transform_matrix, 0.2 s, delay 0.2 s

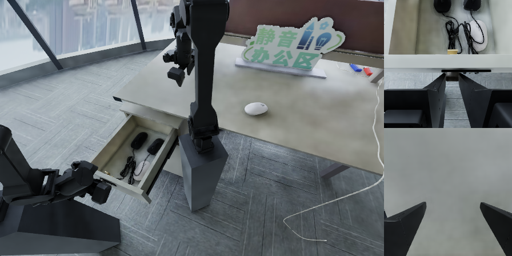R 317 -355 71, 10 -1 -99, 69 -72 8, 86. L 57 94 -132, 36 -33 -87, -67 -74 0, 16. Camera -266 -167 471, 58 -23 -78, -36 -93 0
right matrix: 0.715 0.692 0.104 0.317 0.696 -0.718 -0.006 -0.355 0.071 0.077 -0.995 0.071; gripper: 0.086
left matrix: 0.648 -0.670 0.361 0.057 -0.585 -0.742 -0.326 0.094 0.487 0.000 -0.874 -0.132; gripper: 0.016

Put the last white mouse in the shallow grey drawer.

right matrix: 0.997 0.014 0.074 0.279 0.017 -0.999 -0.041 -0.456 0.073 0.042 -0.996 0.071
left gripper: 0.000
